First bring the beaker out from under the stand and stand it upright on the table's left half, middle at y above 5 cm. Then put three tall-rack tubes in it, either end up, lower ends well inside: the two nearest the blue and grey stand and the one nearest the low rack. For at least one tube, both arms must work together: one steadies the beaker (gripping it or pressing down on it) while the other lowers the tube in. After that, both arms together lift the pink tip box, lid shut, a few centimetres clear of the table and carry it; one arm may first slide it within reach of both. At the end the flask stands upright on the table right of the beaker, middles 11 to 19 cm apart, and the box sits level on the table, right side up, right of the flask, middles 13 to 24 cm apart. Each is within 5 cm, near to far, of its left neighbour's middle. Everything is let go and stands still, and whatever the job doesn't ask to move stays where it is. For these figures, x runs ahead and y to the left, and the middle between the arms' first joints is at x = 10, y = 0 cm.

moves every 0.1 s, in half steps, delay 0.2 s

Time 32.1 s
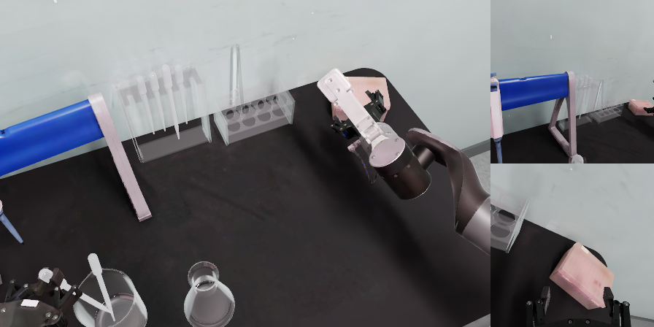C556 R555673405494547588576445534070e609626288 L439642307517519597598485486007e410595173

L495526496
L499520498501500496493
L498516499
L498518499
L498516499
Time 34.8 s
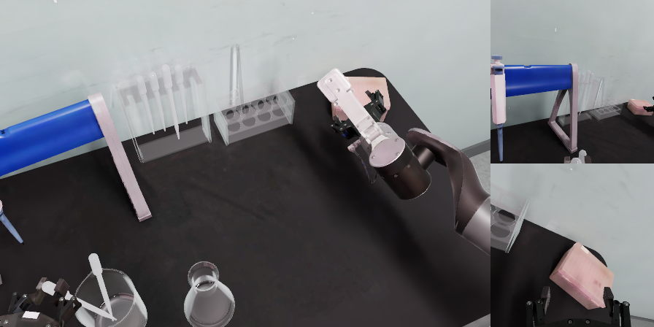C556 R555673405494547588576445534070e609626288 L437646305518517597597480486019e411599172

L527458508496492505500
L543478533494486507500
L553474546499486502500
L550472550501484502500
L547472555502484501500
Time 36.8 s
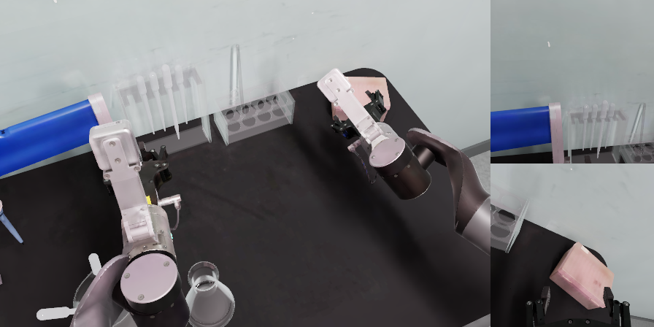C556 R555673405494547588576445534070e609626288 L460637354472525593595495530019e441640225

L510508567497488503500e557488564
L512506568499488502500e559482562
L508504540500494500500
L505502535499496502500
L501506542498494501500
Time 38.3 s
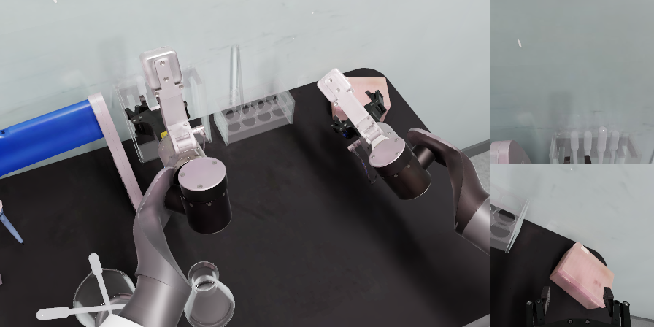C556 R555673405494547588576445534070e609626288 L461642382460526588591500542019e459629250

L498500508
hold
hold
hold
hold
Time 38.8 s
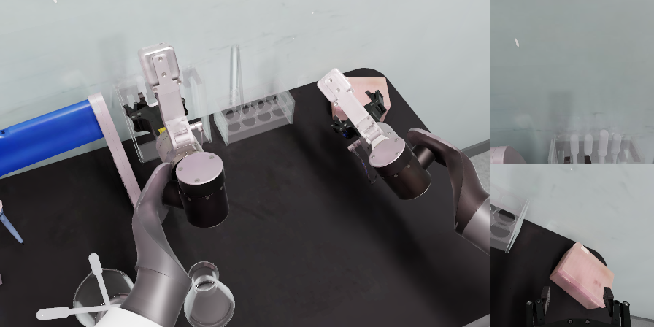C556 R555673405494547588576445534070e609626288 L460642384460526588591500542019e460628252

L490506514
L480510528
L482506518
L487504517
L489506524
L485506523
L492504512
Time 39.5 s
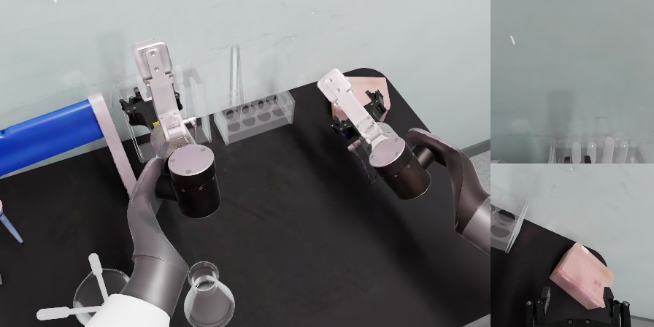C556 R555673405494547588576445534070e609626288 L457644389460526588591500541019e462625254

L493504510
L494504513e504476514
L492502512e506474514
L492498512
L494502513
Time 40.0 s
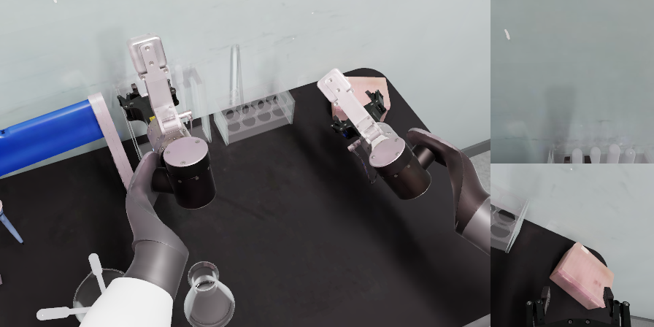C556 R555673405494547588576445534070e609626288 L455646393460526588591499542019e464620258

L495504511
L496502505
hold
hold
hold
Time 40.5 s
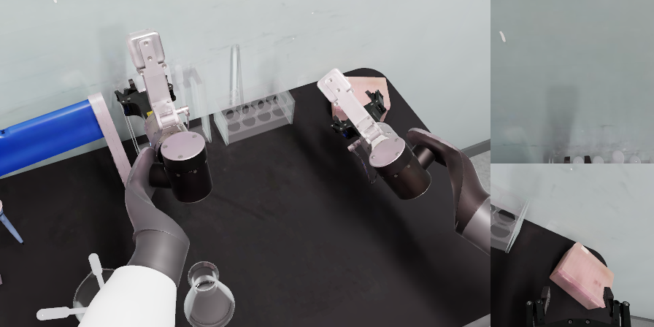C556 R555673405494547588576445534070e609626288 L454646396460526588591500542019e467617260

L500500500500498500481
L500500500500498500481
L502500501500500500490
L499500502500500500494
L500500500500500500494
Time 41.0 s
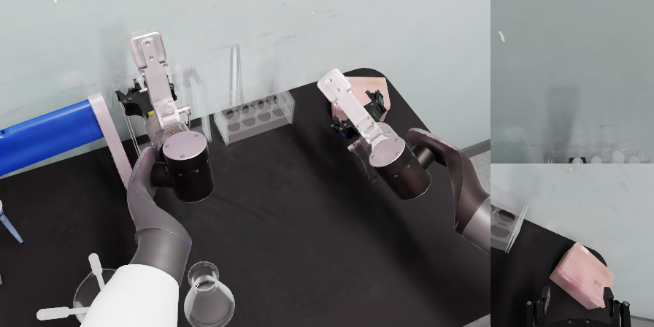C556 R555673405494547588576445534070e609626288 L454646396459526588591500542007e467617260

L500500500500500500494
L505494481
L510488463
L515484452
L518482449
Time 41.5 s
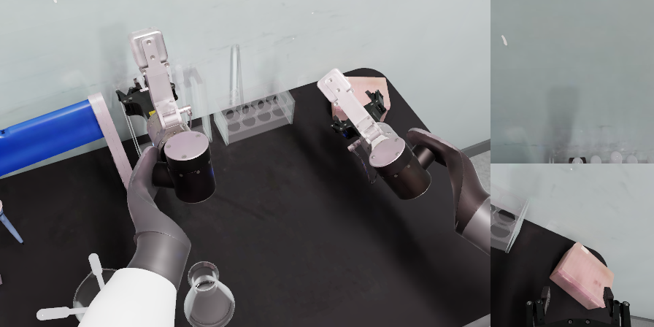C556 R555673405494547588576445534070e609626288 L455644394459526588591500542007e465618259

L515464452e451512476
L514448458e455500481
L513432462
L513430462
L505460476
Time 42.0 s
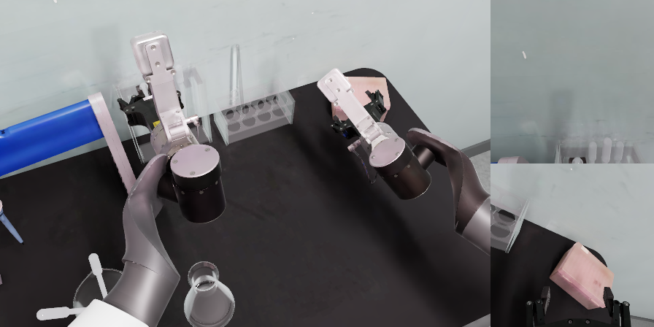C556 R555673405494547588576445534070e609626288 L460635382459526587591500542007e454624252

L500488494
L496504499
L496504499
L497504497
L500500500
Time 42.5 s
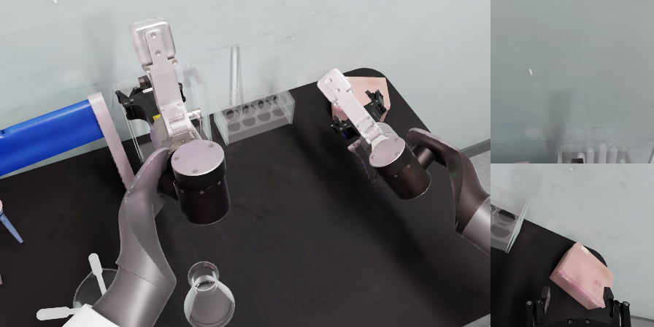C556 R555673405494547588576445534070e609626288 L461628378460526588591500542000e451623251

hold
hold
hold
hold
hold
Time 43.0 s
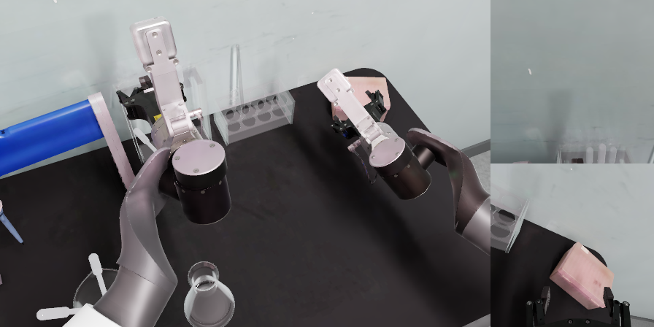C556 R555673405494547588576445534070e609626288 L461628379460526588591500542000e451623251

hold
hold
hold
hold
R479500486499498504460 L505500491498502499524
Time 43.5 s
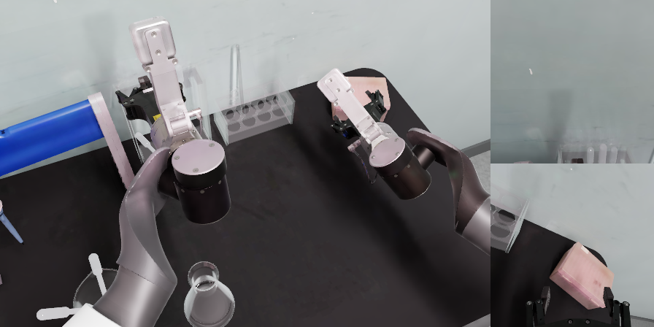C556 R555673405494547588576445534070e609626288 L461628378459526588591500542000e451623251

R458502474496496507460 L507500481494504498524
R443506465493492510461 L510502474490506497519
R442506463492492512480 L511502470488506497500
R442504461494492513492 L511502468490506497500
R441504460494492513500 L511502468490506497500
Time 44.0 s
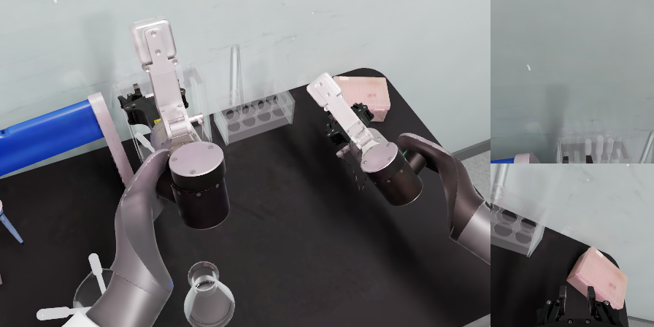C556 R546673400488549586578451539025e609628287 L463628375463531587592501539023e449624249

R440506462492494514500 L511504468490504497500
R442506463492494514500 L511500470491504495500
R442506463494492513500 L513502470489506495500
R442506463494492513500 L511502470488506497500
R440506462492492512500 L511504468490506497500e506520487
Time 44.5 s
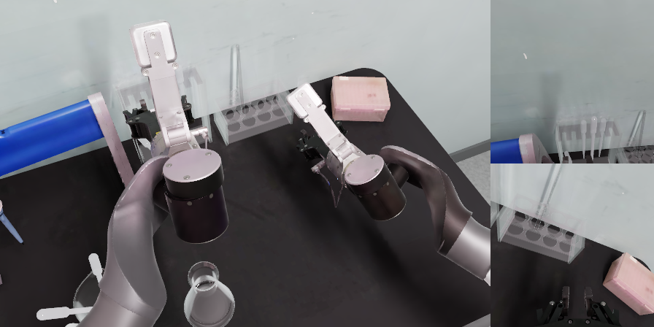C556 R531674391477552582580463546021e606631285 L467628367468541585594502534023e446626247

R439506464492492512500 L509506467490506497500e510524486
R438510468492494512500 L513510468489506495500
R435512471494494513500 L513508468489506495500
R437514474495494511500 L511508470488506497500
R436516476493492510500 L509510469488506497500
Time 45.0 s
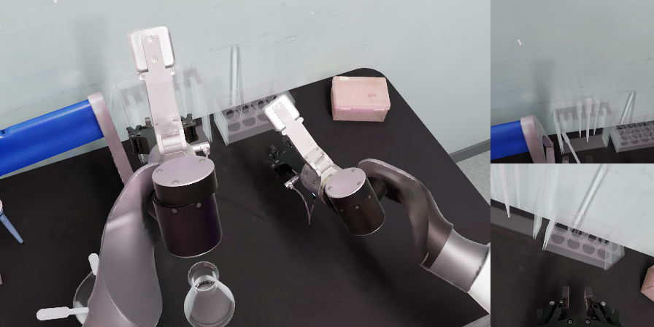C556 R515675382466553577581475553021e602634284 L469630359474550582596502529023e447629244

R436518478493492510500 L507512469488506497500
R436516484495494511500e458514494 L506514471488506497500
R433518487495494511500e452512495 L504516470487506496500
R435520488493496510500 L504516470487506496500
R438520493493496509500 L504516472488504497500
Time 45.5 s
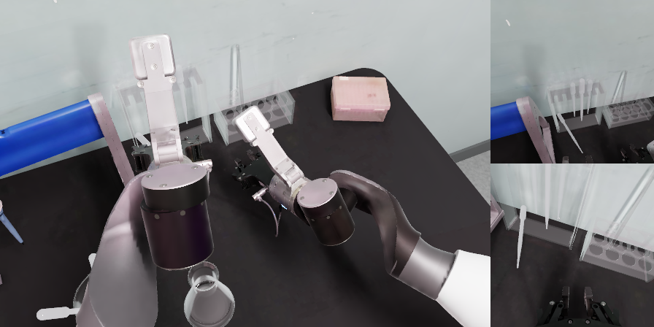C556 R499679377455553572579486560021e593636284 L472632351481560577597502523023e445630242

R433518494495494509500 L489508474491504504500
R462512495 L494504486495504503500
R468510497499498504500 L500508485494504500500
R463512498499498504500 L505512481492504498500e472468496
R456512494496496505500 L499508483494502500500e473464494
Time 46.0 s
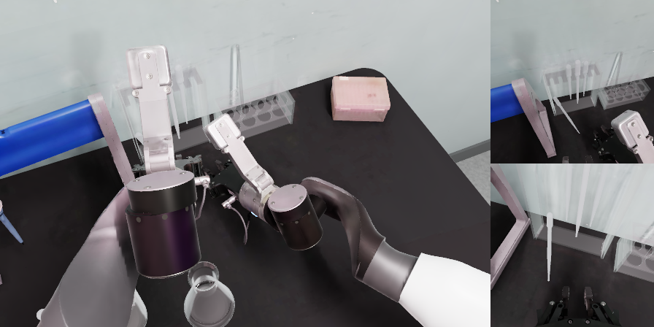C556 R485683375449553568578494563021e582637284 L474636344486568572598501518023e434620241

R476506497 L498504491
R484506500 L500504494498502499500
R482508499499498502500 L503506490496504499500e480470497
R478506498 L501508490e476460497
R484504500499500502500 L495502495498502501500
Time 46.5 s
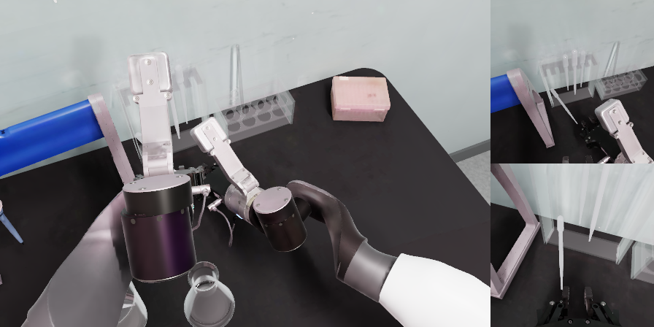C556 R478686374446552566577497564021e576636284 L474638341489572569599500516023e430615241

R484504498 L500504494
R486504498499498502500 L500504494498500499500
R485504500499498502500 L500506492496502499500e484462498
R487504501 L500506492e482452499
R492502500 L492498498
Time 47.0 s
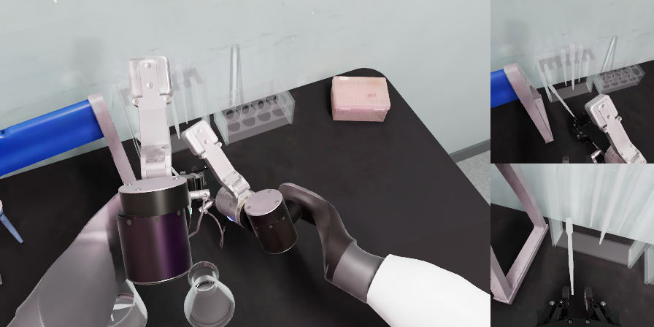C556 R474687374445552565576499565021e572636284 L475639339491574567599499514023e427609240

hold
hold
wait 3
R497504503
R495508505
R492510506
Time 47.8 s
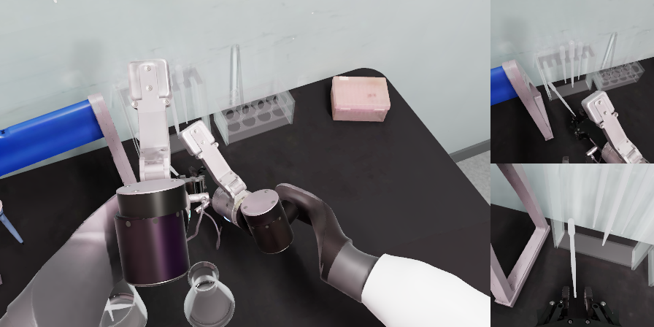C556 R472687374444551565576499565021e570635284 L474639339491574567599500514023e425604240

R495506505
R496504505
R496508507
R493510509
R495506505
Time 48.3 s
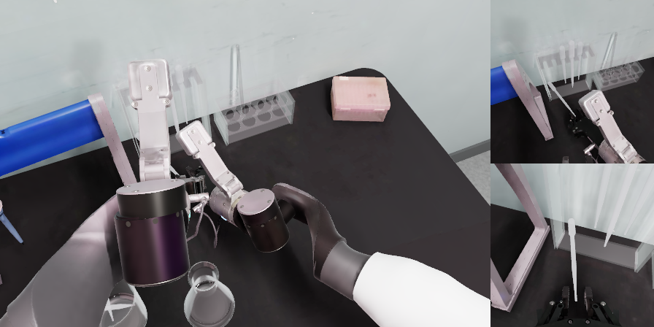C556 R471689375444551565576499565021e567634284 L474639339491574567599500514023e425604240

R496506505
R494508507e485484508
R493510509e479480509
R498504508
R496506505
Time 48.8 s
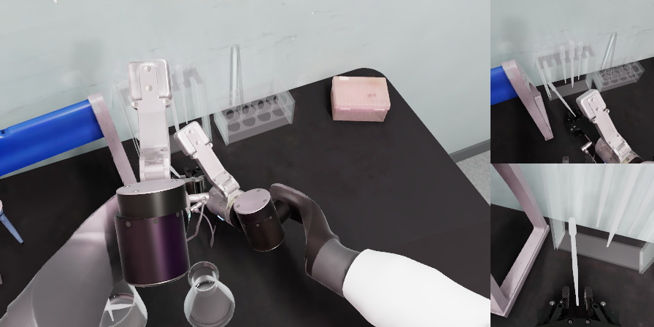C556 R469691377444551565576500565021e563631284 L475639339491574567599500514023e425604240

R494508507
R492510508
R496504507
R499506504
R499510502
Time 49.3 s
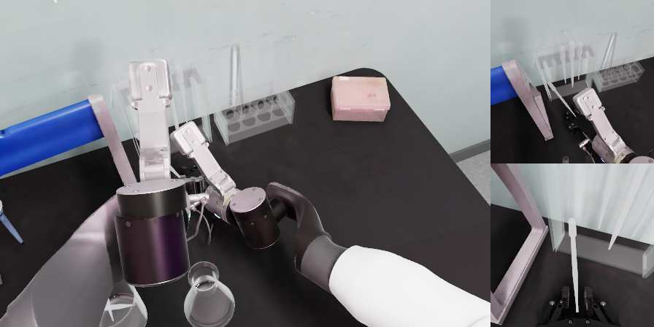C556 R468693379444551565576500565021e557628284 L475639339491574567599500514023e425604240

R500512500
R500508500
R502506501
R500506500
R500506500
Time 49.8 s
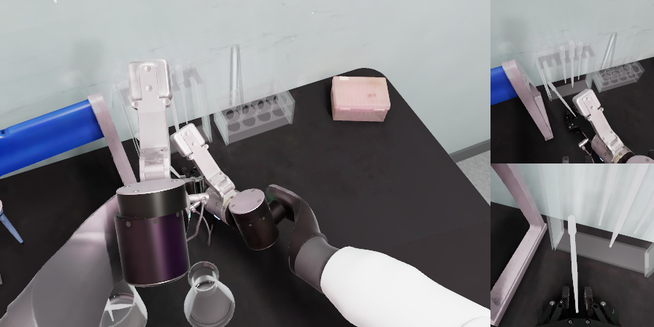C556 R468695379444551565576499565021e553626283 L475639339491574567599500514023e425604240

R500506500
hold
hold
hold
hold
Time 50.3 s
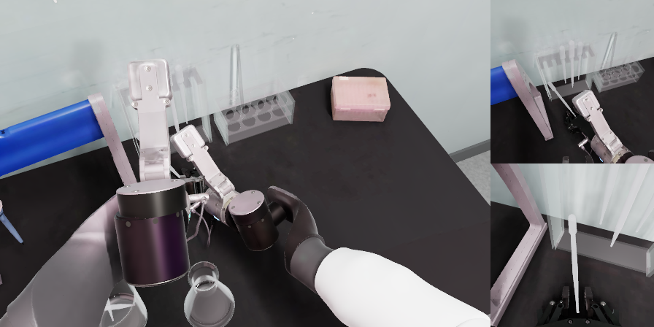C556 R467696379444551565576499565021e550625283 L475639339491574567599500514023e425604240

hold
R500500500
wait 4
R500500500500500500480
R500500500500500500480
R500500500500500500490
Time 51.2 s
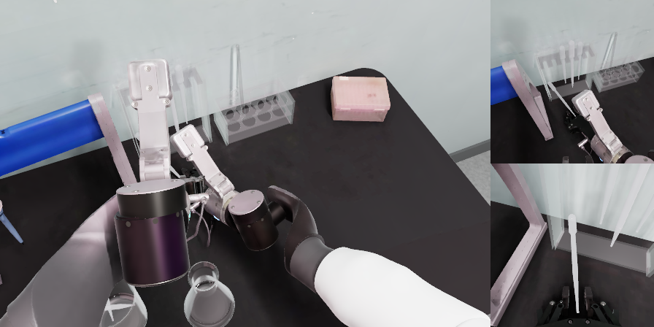C556 R467696379444551565576499565016e550625283 L475639339491574567599500514023e425604240

hold
hold
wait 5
R512496487
R527492472
R541500459
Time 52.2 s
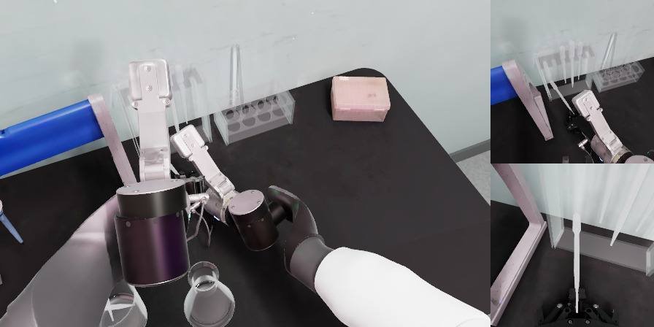C556 R467696379445552565576499565003e553626283 L475639339491574567599500514023e425604240

R540504453
R523504469
R524504475496500499498e543508502
R524500475e545506502
R527502477
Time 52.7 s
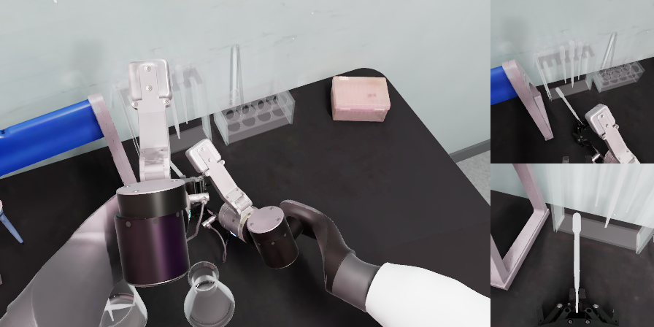C556 R475695371445552565576500565003e573636283 L475639339491574567599500514023e425604240

R517504484
R513504485
R513502485
R515504485498500499498
R514504487
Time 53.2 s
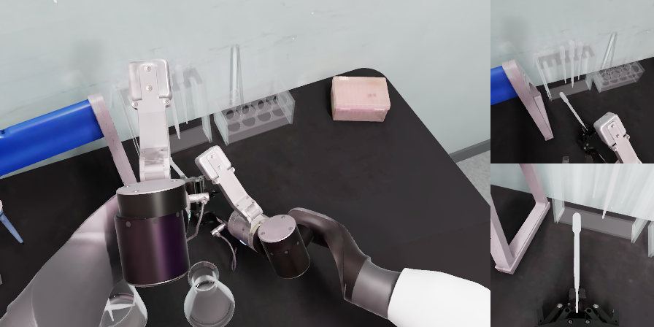C556 R479694366445552565576499565003e581638283 L475639339491574567599500514023e425604240

R513502489
R513502489
R513502491498500499498
R510502494
R506502500
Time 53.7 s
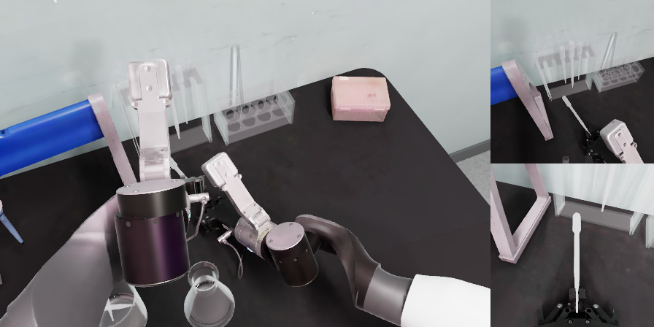C556 R482695363445553564576500565003e585639282 L475639339491574567599500514023e425604240

hold
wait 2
R521500485498502499498
R540500468500506500498
R551502458500506500498
R553504453499506502498 Le493466502
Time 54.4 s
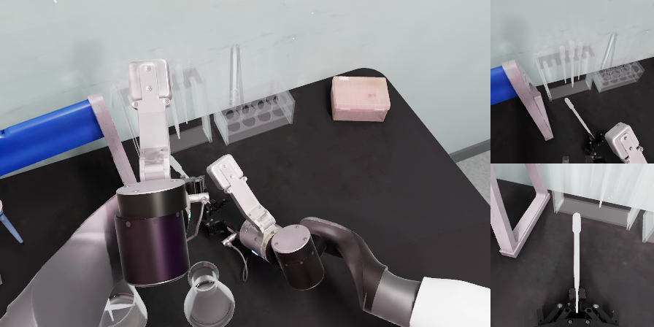C556 R485694361446553565577500564003e589640281 L475639339491574567599500514023e425604240

R555502453500506500498 L510522507492494498500e507464521
R551504450500506500498 L516538517486490498500
R548502449499506502498 L528552520483488495500
R548502447499506502498 L529556521481486495500
R545502444500506500498 L532562517479488494500e550496545
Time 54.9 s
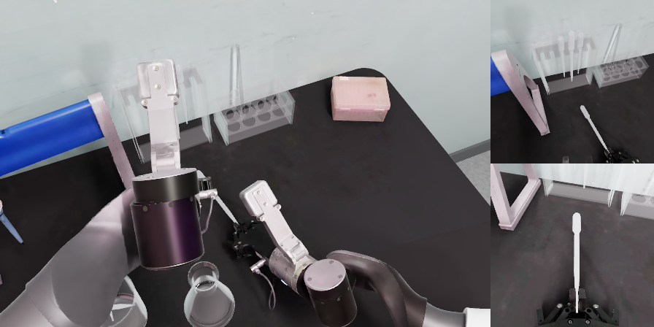C556 R498694350450553568580500560003e603643274 L477645341489578561598499519023e428600245

R542502441498506499498 L535562516479488494500e553494542
R536502437498506499498 L534554514482488497500
R534502437500506500498 L537554508483486495500
R531502434500504500498 L542558499481488495500
R532506432500504500498e531506457 L543558494481488495500
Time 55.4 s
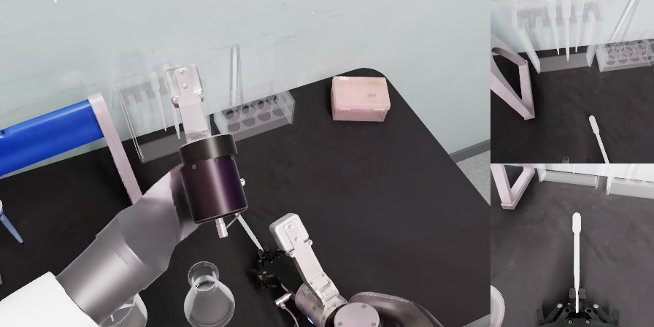C556 R509694336454552572584500554003e614643266 L485659345488588545595498530023e441601255

R529504433499504502498e529504456 L547554488483488495500
R532506432498506501498 L548552484485490496500
R520504460 L530532490490496497500
R513504462 L524528488490496497500
R517500463500504500498 L527530487490492497500
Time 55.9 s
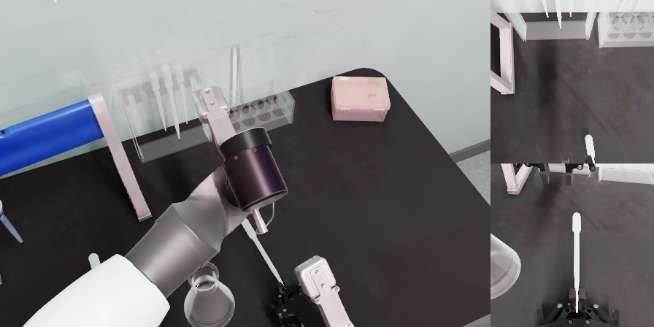C556 R517694321457552574587500550003e622644257 L496672343489594531592498540023e454605261

R518504457 L533532486490494497500e536522504
R510502472 L521520491494498498500e524516503
R505502489 L517516492494498498500
L516514494494496498500
L517516492494496498500
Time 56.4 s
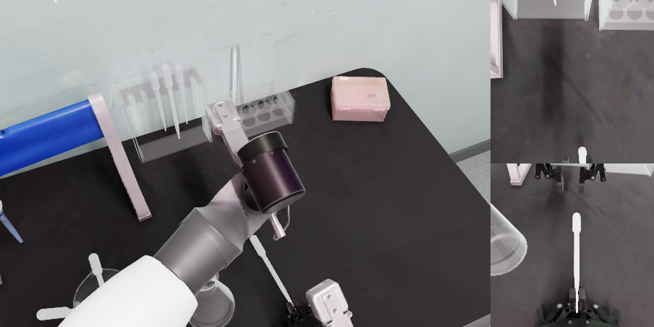C556 R520695314459552575587500549003e624643253 L502678341489596524590499543023e460608262

L512514493
L512514493496498499500
L512514493496498499500
L512514493496498499500
L512512495496498499500
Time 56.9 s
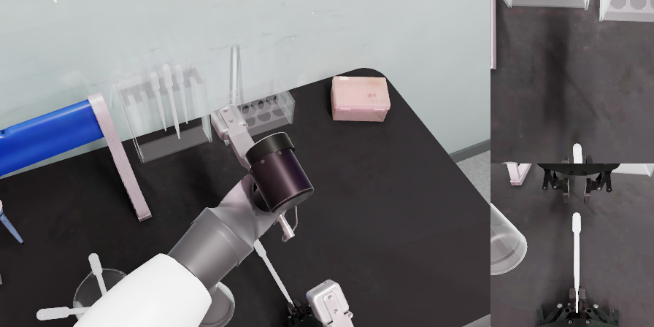C556 R520695313459552575587500549003e625643253 L505680340490597521589500546023e464609262

L507508496
L505504497
L503502497
L503502497
L503502497
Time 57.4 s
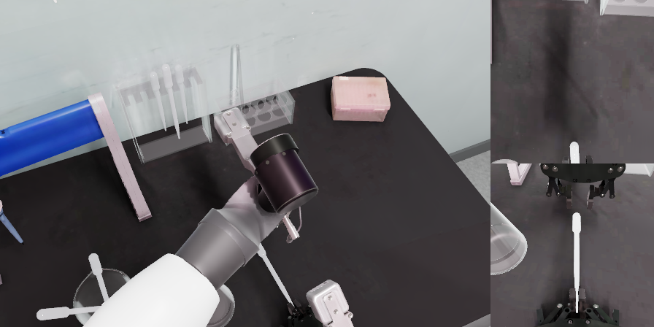C556 R520695313459552575587500549003e625643253 L506682339490598519588500547023e466610263

L501502496
L501502498
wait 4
L499518498
L497532497
L495536496498498499500
L498524499e512524493
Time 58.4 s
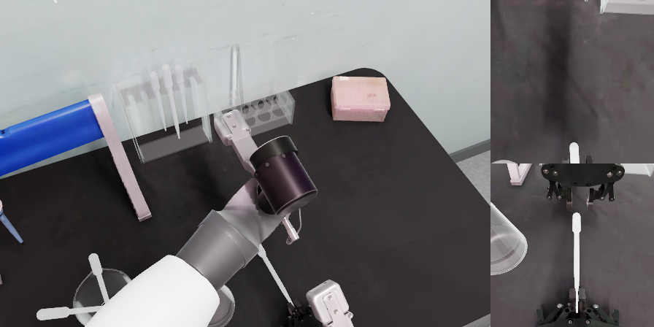C556 R520695313459552575587500549003e625643253 L506684339490598519588500547023e466610262

L499518502e512524493
L504518499
L502516501
L499514502
L499514502
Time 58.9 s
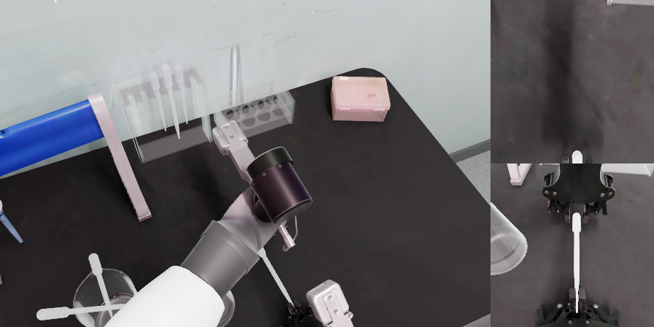C556 R520695313459552575587500549003e625643253 L505690339490598518588500548023e468614261

L497516503
L499512502
L500506500
hold
hold
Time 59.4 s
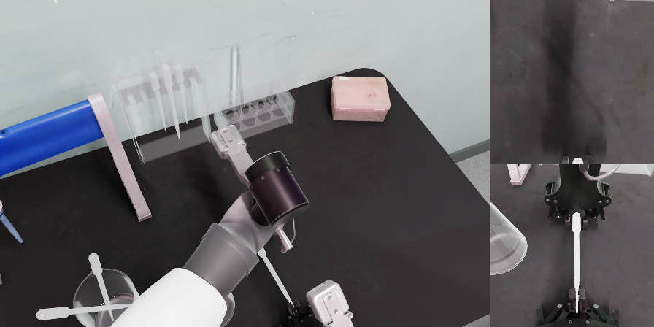C556 R520695313459552575587500549003e625643253 L505693340490598518588500548023e469615261

hold
L500500500500500500476
L500500500500500500476
L500500500500500500487
L502500501500500500494
L502500501500500500494
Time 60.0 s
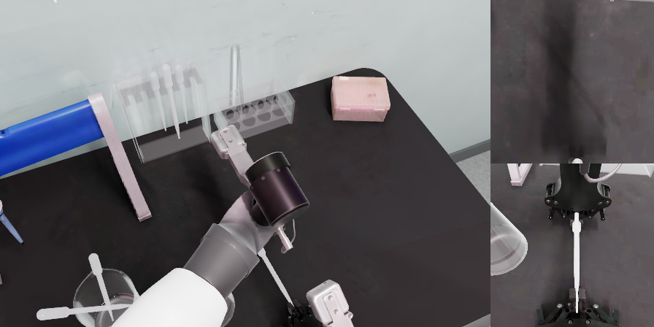C556 R520695313458552575587500549003e625643253 L505693340490598518588500548007e470615261

L500500500500500500494
L500498500
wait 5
R500500500500500500540
R500500500500500500540
R500500500500500500540
R500500500500500500540
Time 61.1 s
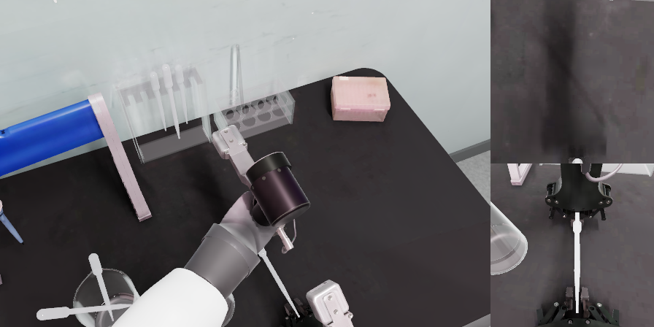C556 R520695313458552574587500549021e625643253 L505693340490598518588500548007e470615261

R500500500500500500527
R500500500500500500514
hold
hold
hold
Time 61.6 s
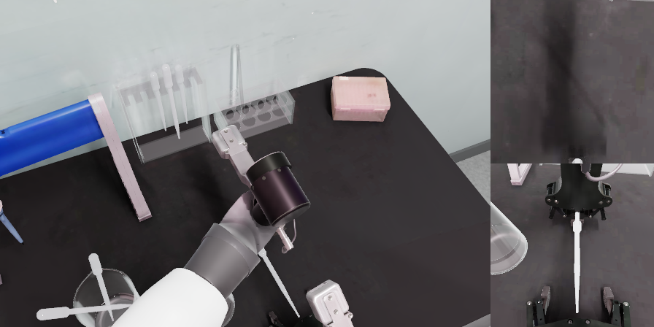C556 R520695313458552574587500549070e625643253 L505693340490598518588500548007e470615261

hold
R505474495
R511450489
R530446504502502499500 L497476503503500503494
R547458517504502495500 L493452509507502504494
R558470531505502491500 L494436515512504503494
R561476534505502491500 L492432514513504506494
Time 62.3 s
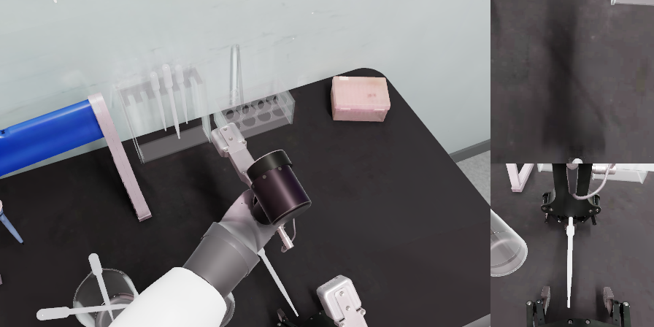C556 R525687313460553575588499548070e629639254 L504690340489597519588501548007e468614261

R560478538505502491500 L488430513519506507494
R559480540505502491500 L484432512524508511494
R556480545507502491500 L477436508529508514494
R553478548507502491500 L476438506533510516494
R547478555505502491500 L475444501533510516494
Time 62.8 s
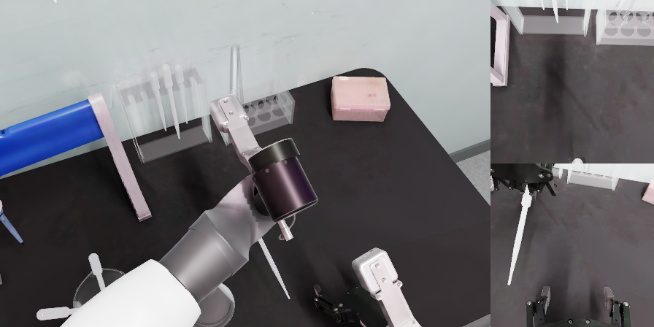C556 R540682322465554577588490547070e638629256 L501673343483592536590499544007e458608261

R541478561507502490500 L477448500534510514494
R535478568507502490500 L480450498534512514494
R528482570505502489500 L480452497534512514494e454456487
R523480575507502490500 L479452494534510514494e458448488
R518480576507502490500 L474446497535510516494
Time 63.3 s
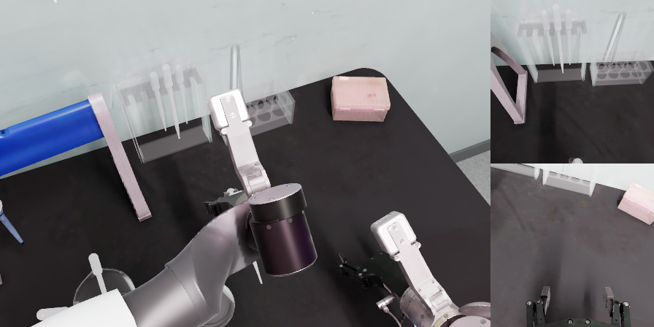C556 R550679335471554579587480545070e642622260 L494658345477573564593498537007e445604257

R516480575507504490500 L477452492534510512494
R514480575507504491500 L479456488534510512494
R512482574507502491500 L477458485532510511494e465474478
R512482576507502490500 L478458483533510509494e465474476
R510484576507502491500 L475454485535512510494
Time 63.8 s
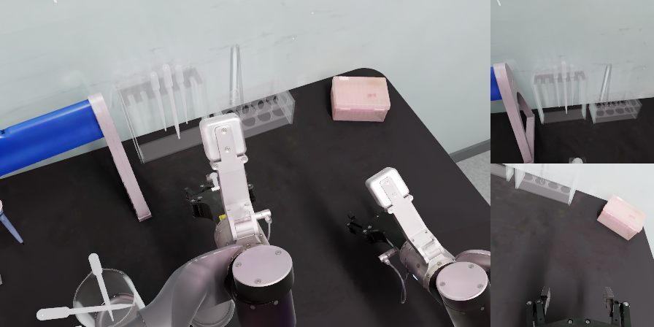C556 R556676353479553582585469542070e639622265 L488644344475545586596498529007e435596252

R506486574507502491500 L476460481533512509494
R504488574505502491500 L475462478533510509494
R498488574505502491500 L475462478533510509494
R495488576507502491500e458518530 L475462478533508509494
R491492574507502491500 L474462480533508509494e470524460
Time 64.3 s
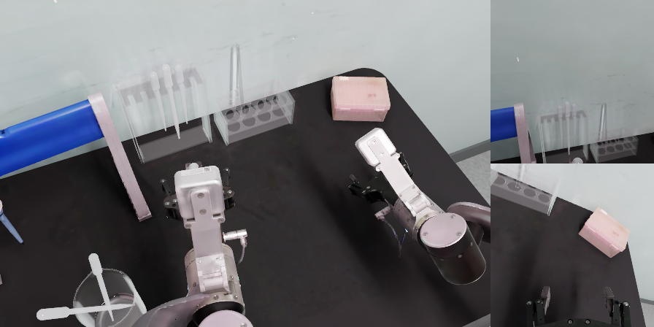C556 R558674372485552584582459540070e632624272 L482630340482512598598498519007e427593245

R491494574505502491500 L485484487517506505494e478530467
R490494574505502491500 L491510493
R491492545 L503504497
R489494539503502497500 L502502499
R489496545504500495500 L502502499e495526488
